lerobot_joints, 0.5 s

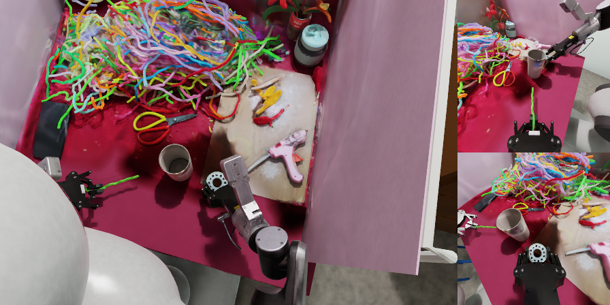R joints -36 17 1 -132 -3 43 40, 281 -103 62, 49 59 -64, 66 -73 -16, 49. L joints 61 44 -11 -133 -11 18 -34, 185 166 48, 39 -62 -68, -82 -58 6, 5. Camera 135 -174 934, 25 7 -97, 29 -96 0
{"right_j1.pos": -35.7, "right_j2.pos": 16.6, "right_j3.pos": 1.2, "right_j4.pos": -132.5, "right_j5.pos": -3.1, "right_j6.pos": 43.2, "right_j7.pos": 39.9, "right_grip.pos": 71, "left_j1.pos": 60.9, "left_j2.pos": 44.4, "left_j3.pos": -11.5, "left_j4.pos": -133.4, "left_j5.pos": -11.1, "left_j6.pos": 18.0, "left_j7.pos": -33.6, "left_grip.pos": 7}

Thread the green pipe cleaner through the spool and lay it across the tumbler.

{"right_j1.pos": -50.5, "right_j2.pos": 13.0, "right_j3.pos": 6.6, "right_j4.pos": -131.5, "right_j5.pos": 6.3, "right_j6.pos": 24.5, "right_j7.pos": 46.0, "right_grip.pos": 10, "left_j1.pos": 54.8, "left_j2.pos": 49.0, "left_j3.pos": -7.6, "left_j4.pos": -135.5, "left_j5.pos": -12.6, "left_j6.pos": 22.4, "left_j7.pos": -37.8, "left_grip.pos": 0}
